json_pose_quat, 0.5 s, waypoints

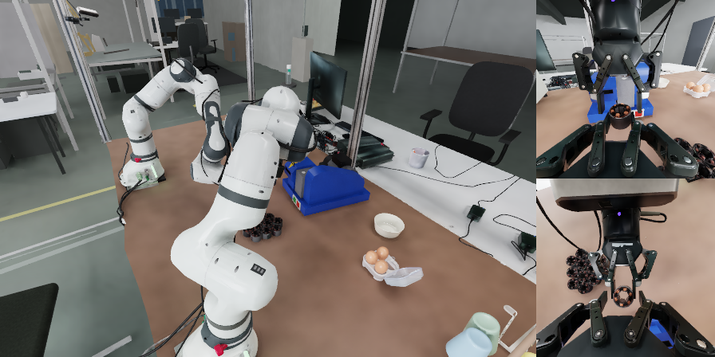R 437 -26 155, -28 10 -96, 32 95 0, 68. L 432 -24 133, 91 -31 -29, -32 -95 0, 42. Camera -126 -927 853, 43 71 -55, 86 -52 0
{"right": {"position": [0.437, -0.026, 0.155], "rotation": [0.146, -0.158, -0.976, -0.026], "gripper": 0.068}, "left": {"position": [0.432, -0.024, 0.133], "rotation": [0.096, 0.793, -0.130, 0.587], "gripper": 0.042}}

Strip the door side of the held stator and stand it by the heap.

{"right": {"position": [0.435, -0.025, 0.149], "rotation": [0.147, -0.159, -0.976, -0.021], "gripper": 0.046}, "left": {"position": [0.432, -0.023, 0.131], "gripper": 0.003}}
